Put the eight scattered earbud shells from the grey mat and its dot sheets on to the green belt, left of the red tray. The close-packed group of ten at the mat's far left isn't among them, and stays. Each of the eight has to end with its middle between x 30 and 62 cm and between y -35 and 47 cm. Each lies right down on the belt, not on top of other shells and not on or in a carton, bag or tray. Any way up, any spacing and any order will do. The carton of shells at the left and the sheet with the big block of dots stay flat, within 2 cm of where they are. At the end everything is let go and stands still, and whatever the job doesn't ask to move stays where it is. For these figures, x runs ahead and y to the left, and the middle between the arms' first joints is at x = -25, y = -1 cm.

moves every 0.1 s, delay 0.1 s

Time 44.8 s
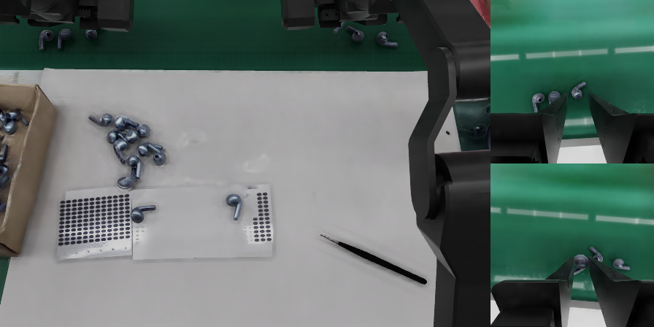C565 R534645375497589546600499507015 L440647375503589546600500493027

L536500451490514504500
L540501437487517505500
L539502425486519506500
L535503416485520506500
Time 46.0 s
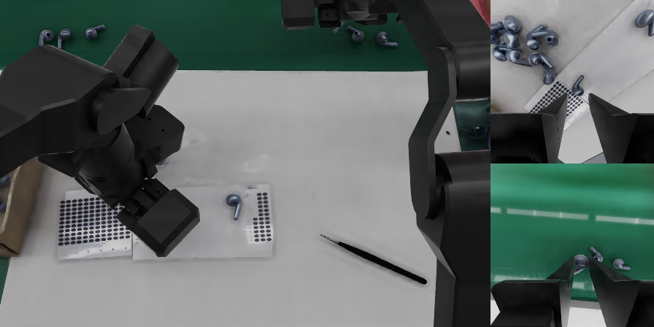C565 R534645375497588546600499507015 L466646302500600500575500434027

hold
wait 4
R500505501 L500505500
R500509501 L500510501
R500512500 L500511500
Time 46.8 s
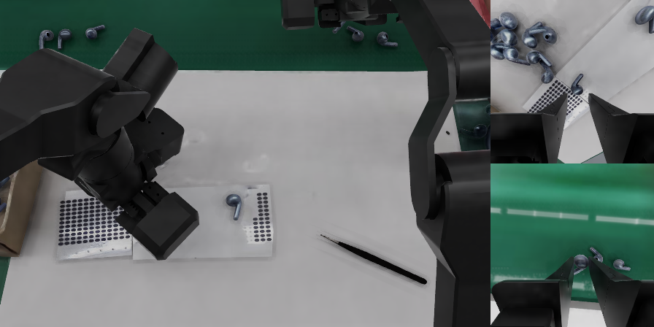C565 R534645375497588547600499507015 L466647301500600500575500434027

R501512500 L500509499
R500512500 L500507500
R500512500 L500507500
R500512500 L500507500
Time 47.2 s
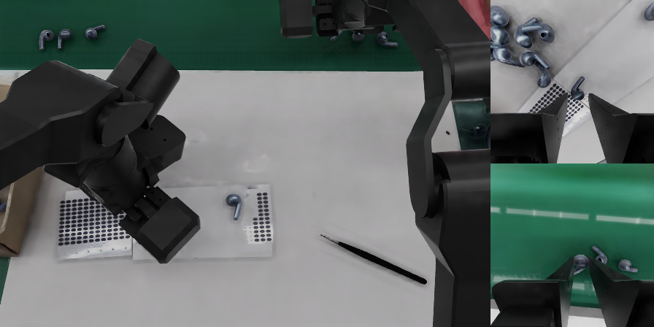C565 R534649375497588547600499507015 L466650301500600500575500434027

R500512500 L500507500
R500508500 L500505500
R500505500 L500502500500500500491
R500504500 L500501500500500500491
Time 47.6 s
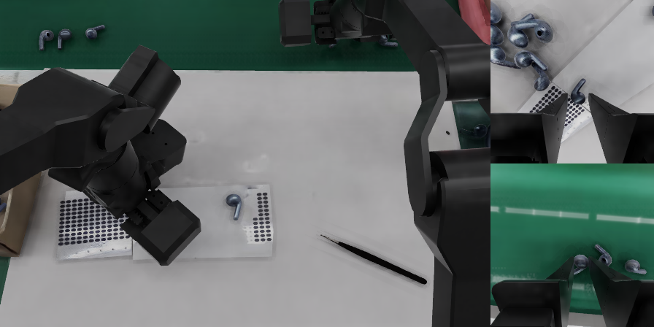C565 R534654375497588547600499507015 L466653301500600500575500434025

R500503500500500500514 L500501500500500500487
R501501500499500500513 L500500500500500500492
R501499500499500500508 L500498500500500500492
R500496500 L500497500500500500494
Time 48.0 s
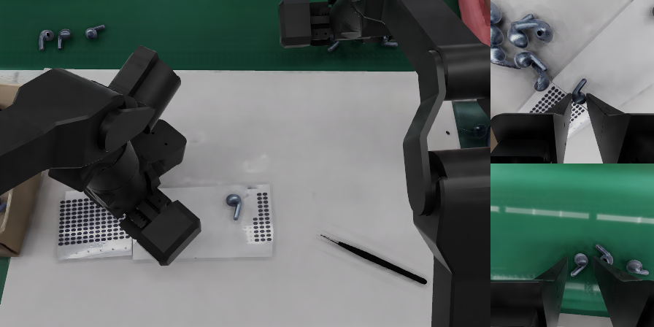C565 R534654375497589546600500508029 L466653301500600500575500434016

R499494500 L500492500500500500494
R500490500 L500489500500500500494
R500489500 L500488500
R500488500 L500488500500500500504
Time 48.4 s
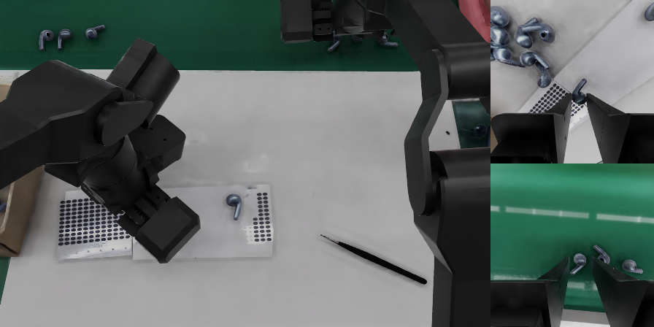C565 R534651375497589546600500507027 L466650301500600500575500434016

R500488500 L500488500
R500488500 L500487500
R500494500 L500492500500500500490
L501497500
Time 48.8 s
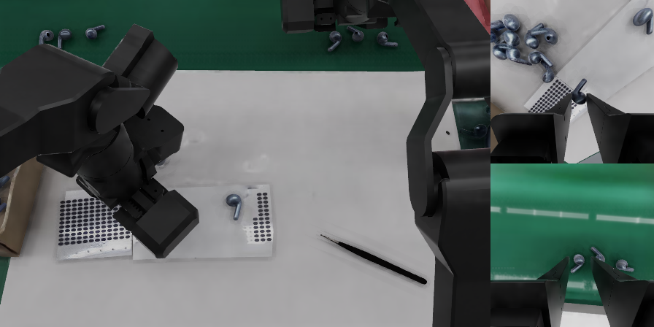C565 R534647375497589546600500507027 L466645302500600500575500434016

L500500500500500500504
hold
hold
L501500505501499500500
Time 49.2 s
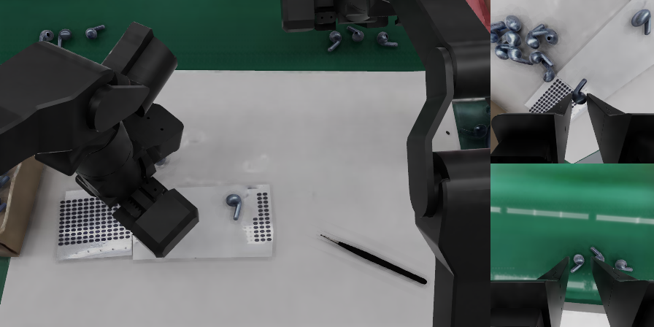C565 R534647375497589546600500507027 L466645302500600500575500434016

L503499520503496499500
L504498541506492497500
L502497560510488495500
L499497573512485494500
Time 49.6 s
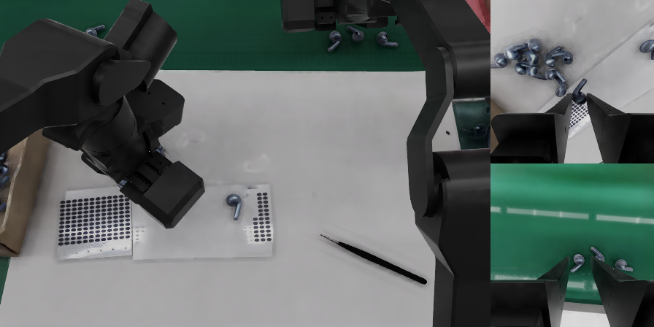C565 R534647375497589546600500507027 L467645313502600506580502440016

L494497582514482493500
L487499586515481493500
L480500586515481493500
L475500580514483494500
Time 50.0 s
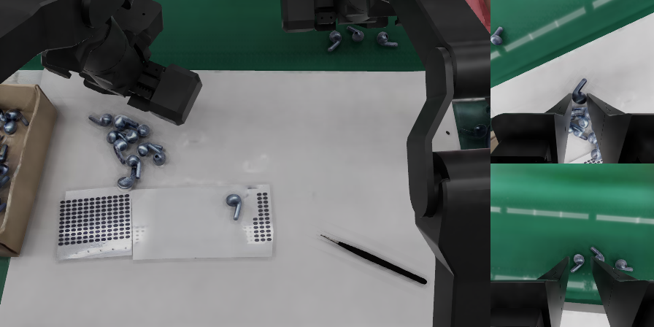C565 R534647375497589546600500507027 L465645341507597523591503459016

L473501570513484494500
L473501558512486495500
L477501542509490496500
L486501524505494498500
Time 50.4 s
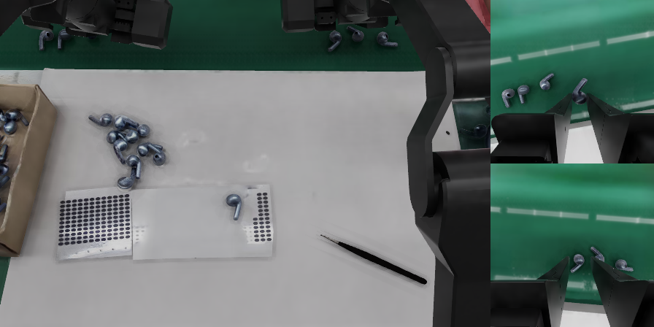C565 R534647375497589546600500507027 L453647371507590543598501483016

L494501510502498499500
L499500503
hold
hold
